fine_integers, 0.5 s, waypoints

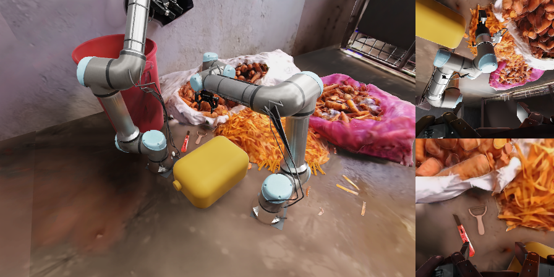R 314 179 230, -15 2 -99, 0 -100 -2, 75. L 327 318 713, 15 -84 -53, 98 17 0, 87. Camera -554 -269 980, 63 32 -71, 45 -89 0
31389,17855,23015,-31170,-54,2347,7540,32737,31843,71274,14397,17126,-7977,8706

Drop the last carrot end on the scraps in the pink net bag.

28312,-712,11507,-30879,2296,3350,7583,32750,31866,71252,14392,17108,-7989,8724
